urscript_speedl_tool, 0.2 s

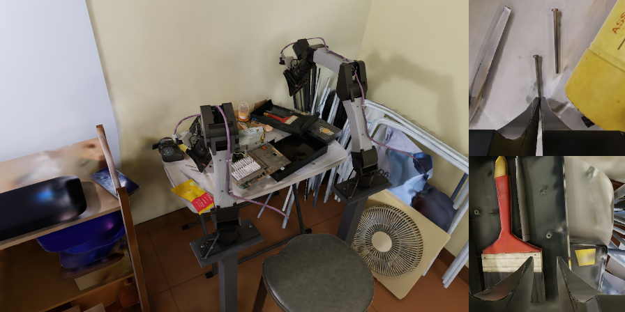R 272 779 1426, -36 85 39, 74 1 67, 21. L -134 913 1036, -44 88 20, 39 -1 92, 2. Camera 930, 0 63 77, 100 0 0

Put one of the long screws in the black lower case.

speedl(in_tool([0.000, 0.000, 0.000, 0.00, 0.00, 0.00]), a=5) # right
rq_move(194) # right
speedl(in_tool([0.107, 0.046, -0.120, -0.20, 0.13, -0.08]), a=5) # left
rq_move(255) # left
